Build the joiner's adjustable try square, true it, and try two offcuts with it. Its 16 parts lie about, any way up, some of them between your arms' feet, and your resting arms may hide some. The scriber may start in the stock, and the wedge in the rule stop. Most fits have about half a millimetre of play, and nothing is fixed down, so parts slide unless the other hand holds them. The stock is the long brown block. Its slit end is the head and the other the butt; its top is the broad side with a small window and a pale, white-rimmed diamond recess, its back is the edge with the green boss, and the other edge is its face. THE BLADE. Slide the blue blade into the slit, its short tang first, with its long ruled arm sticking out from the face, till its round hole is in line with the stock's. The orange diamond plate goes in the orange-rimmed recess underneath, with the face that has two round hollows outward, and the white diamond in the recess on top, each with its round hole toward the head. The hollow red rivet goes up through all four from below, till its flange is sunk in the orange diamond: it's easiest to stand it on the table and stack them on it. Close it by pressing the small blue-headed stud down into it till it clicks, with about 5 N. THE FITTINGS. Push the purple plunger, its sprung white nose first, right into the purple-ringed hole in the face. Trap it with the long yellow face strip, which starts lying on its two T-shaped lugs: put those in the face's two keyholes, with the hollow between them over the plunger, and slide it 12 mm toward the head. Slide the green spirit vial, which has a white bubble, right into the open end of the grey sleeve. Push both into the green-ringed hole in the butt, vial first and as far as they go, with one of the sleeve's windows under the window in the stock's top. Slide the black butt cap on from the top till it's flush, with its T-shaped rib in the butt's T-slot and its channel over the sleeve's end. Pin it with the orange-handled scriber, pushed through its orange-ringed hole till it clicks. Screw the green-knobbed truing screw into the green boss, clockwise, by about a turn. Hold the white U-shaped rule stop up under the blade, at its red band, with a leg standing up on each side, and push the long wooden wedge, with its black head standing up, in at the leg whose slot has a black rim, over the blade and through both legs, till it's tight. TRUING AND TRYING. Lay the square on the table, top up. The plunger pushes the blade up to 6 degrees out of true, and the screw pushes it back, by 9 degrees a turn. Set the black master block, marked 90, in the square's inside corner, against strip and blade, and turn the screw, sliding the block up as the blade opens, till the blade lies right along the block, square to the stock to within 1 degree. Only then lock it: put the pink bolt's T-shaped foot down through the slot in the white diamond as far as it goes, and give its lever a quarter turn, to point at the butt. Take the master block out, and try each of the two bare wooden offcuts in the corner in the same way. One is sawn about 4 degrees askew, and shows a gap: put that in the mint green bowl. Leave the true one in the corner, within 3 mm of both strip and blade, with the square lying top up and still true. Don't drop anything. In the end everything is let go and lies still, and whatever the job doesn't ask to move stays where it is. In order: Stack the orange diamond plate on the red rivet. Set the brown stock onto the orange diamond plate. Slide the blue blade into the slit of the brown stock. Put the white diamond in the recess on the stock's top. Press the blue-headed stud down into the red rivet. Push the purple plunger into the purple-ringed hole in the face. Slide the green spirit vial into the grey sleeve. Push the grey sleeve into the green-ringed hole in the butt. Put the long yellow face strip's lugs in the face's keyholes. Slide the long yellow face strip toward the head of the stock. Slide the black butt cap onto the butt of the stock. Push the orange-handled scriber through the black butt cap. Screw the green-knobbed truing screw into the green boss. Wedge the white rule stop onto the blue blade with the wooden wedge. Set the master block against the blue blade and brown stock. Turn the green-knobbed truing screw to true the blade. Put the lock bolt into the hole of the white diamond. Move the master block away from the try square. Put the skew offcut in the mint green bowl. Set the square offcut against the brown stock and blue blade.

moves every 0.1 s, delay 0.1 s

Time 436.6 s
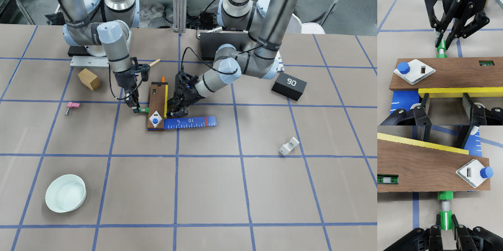C560 R456697382518591463501462408019 L486697383433574500499500600056

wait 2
R500500500507501501490
R500500500515501501490
R500500500522501501490
R500500500527500501490
R500499501529500501490
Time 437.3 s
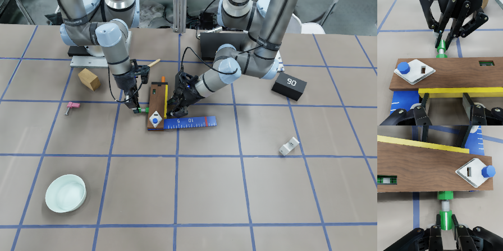C560 R455698382518594472500471404019 L486697383433574500500500600056

R501498501530500501490
R501498501531500500490
R501498501531500500490
R501498501531500500490
